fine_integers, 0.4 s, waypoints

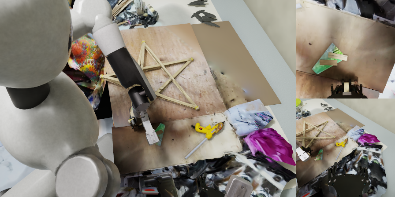R 252 -425 283, 74 31 -60, 39 -92 0, 69. L 270 -43 11, -1 -1 -100, -96 29 1, 15. Camera 51 -349 911, 33 38 -87, 75 -66 0
25151,-42490,28294,-26045,-5229,-13044,6940,26980,-4313,1120,18591,-25180,-35,1470

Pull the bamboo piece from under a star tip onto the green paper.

25151,-42491,28294,-26045,-5229,-13044,6940,28959,-5708,1143,14854,-27554,66,907
